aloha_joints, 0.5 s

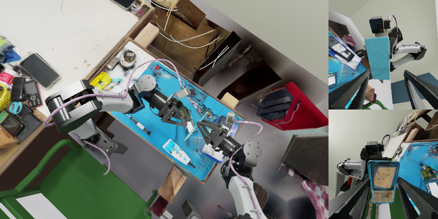R joints 24 102 43 52 -65 59, 301 -10 206, 2 100 -5, 43 -5 -90, 55. L joints -21 96 33 62 68 -61, 271 40 213, 2 -100 -1, -47 -2 88, 71. Camera 112 7 963, 19 15 -97, 64 -77 0
[-0.363, 1.673, 0.575, 1.076, 1.185, -1.060, 0.80, 0.416, 1.776, 0.747, 0.916, -1.130, 1.026, 0.62]

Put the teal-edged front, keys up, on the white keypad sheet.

[-0.283, 1.504, 0.643, 0.411, 1.258, -1.101, 0.81, 0.422, 1.738, 1.053, -0.068, -1.002, 0.682, 0.58]
